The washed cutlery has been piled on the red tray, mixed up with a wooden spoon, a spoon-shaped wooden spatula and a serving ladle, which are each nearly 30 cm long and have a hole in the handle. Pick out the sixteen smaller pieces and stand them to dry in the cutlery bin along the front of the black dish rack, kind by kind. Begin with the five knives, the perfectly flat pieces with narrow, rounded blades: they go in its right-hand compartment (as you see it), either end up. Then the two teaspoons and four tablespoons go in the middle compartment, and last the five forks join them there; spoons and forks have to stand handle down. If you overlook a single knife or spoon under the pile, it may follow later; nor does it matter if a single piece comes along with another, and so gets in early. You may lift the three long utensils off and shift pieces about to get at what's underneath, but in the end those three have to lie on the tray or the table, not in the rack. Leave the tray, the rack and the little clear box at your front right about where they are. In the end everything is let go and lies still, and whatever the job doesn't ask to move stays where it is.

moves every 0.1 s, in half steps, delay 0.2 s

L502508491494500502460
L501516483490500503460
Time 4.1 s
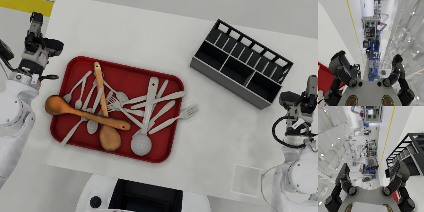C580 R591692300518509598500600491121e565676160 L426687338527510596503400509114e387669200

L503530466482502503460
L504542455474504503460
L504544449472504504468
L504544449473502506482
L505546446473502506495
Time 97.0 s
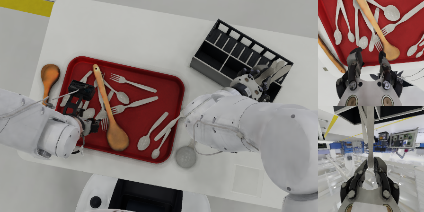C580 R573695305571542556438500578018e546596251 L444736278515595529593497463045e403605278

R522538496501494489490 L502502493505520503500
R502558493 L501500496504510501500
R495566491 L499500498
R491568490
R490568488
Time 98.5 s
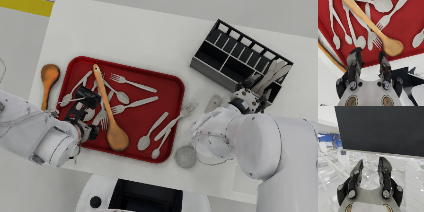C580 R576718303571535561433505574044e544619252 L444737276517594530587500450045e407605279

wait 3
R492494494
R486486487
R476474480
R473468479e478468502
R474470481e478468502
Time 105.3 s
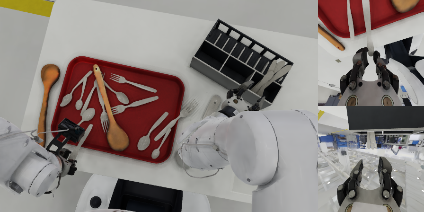C580 R565706295570538561434503575044e539604252 L430735248507599510586499448014e401605277

R440492480490506538500 L546496516520524484490
R440492480490508538500 L547498518522524483490
R440492480490508538500 L545498520523524485490
R440492480490506538500 L543498521523524485490
R440492478490506538500 L546498522525524485490
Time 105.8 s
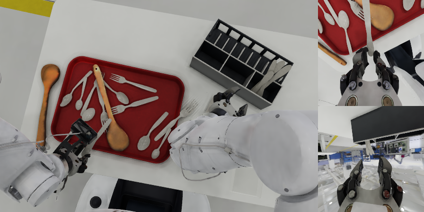C580 R549706288554567551440489579044e546592250 L444733255528592528571500430014e405610278

R440492478490508538500 L543500521525524485490
R438494478490508538500 L545500520523526485490
R438494480490506536500 L546500522523524485490
R440494478490506536500 L546498524525524485490
R440492478490508538500e558498483 L546498522525524485490
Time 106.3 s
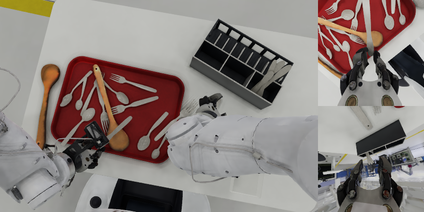C580 R534705282531586540451478584044e557586246 L457731261548578539555508417014e411617279

R440492478490508538500e558504483 L546500522525524485490e538524502
R439494476488508539500 L544500523525524485490e540524501
R438496474488506539500 L546500522523526487490
R439496476490506538500 L546500522525526485490
R439496476490508538500 L546498524525524485490
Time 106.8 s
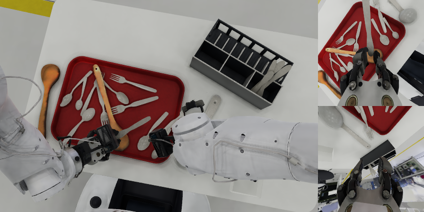C580 R520703277505595531463473589044e568586243 L468730266566563542539519410014e417622279

R439496476488508537500 L544500523525524485490
R446500480489506532500 L548498524525524485490
R454504484491506527500 L546500522525524485490
R471516494494504516500 L534498517519518488490
R482526503498502507500e505534509 L522502512512512492490
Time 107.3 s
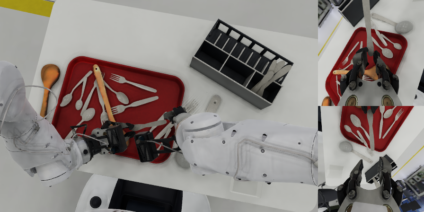C580 R505703271477594523478472593044e575592241 L481728273583541537523536409014e422627277

R490530507e497532511 L512502505505506496490
R491528505 L504502501
R495516506
R497516505
R497518505
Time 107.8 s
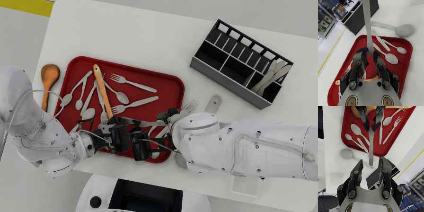C580 R502709272475594523479472594044e575597243 L483728274586537536520539410014e424630277

R497516503
R497514505
R497514505
R499514504
R499514502
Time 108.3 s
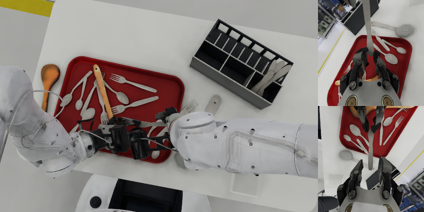C580 R501712273475594523479472594044e574599244 L483729274586537535520539410014e424630277

R499512504
R499508502500500500460
R501504502500500500460
R501502502500500500468
R501502502500500500488
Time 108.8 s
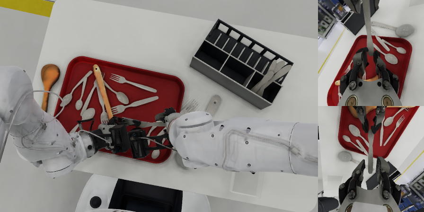C580 R501714273475594522479472594013e573601244 L483729274586537535520539410014e424630277

R501502502500500500489
R502502501500500500489
R502500501500500500489
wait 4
L500500500500500500532
L500500500500500500532
L499500498500500500526
L499500498500500500507
hold
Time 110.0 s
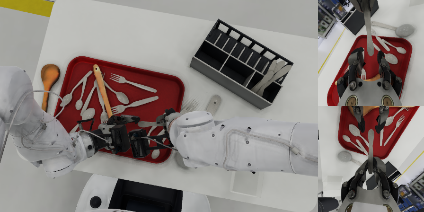C580 R501714273475594522479472594012e573601244 L483729274586537535520539410044e424630277

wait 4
L491496498
L484492494
R509498504501498498490 L468488490
R521494508501496496490 L459484487
R544490514499494490490 L464486490
